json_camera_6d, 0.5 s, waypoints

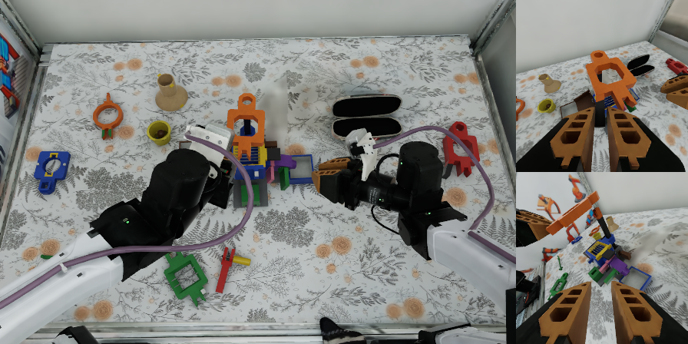R 119 2 770, -83 -26 49, 55 -46 69, 24. L -64 -28 711, 33 -52 79, 92 35 -16, 11. Camera 845, -1 -42 -91
{"right": {"position": [0.119, 0.002, 0.770], "rotation": [-0.045, -0.848, -0.529, 0.553, -0.462, 0.694], "gripper": 0.024}, "left": {"position": [-0.064, -0.028, 0.711], "rotation": [0.197, -0.777, -0.598, 0.922, 0.354, -0.157], "gripper": 0.011}}

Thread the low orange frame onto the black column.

{"right": {"position": [0.119, 0.000, 0.769], "rotation": [-0.044, -0.845, -0.532, 0.552, -0.465, 0.692], "gripper": 0.024}, "left": {"position": [-0.065, -0.024, 0.718], "rotation": [0.190, -0.786, -0.588, 0.925, 0.344, -0.160], "gripper": 0.000}}
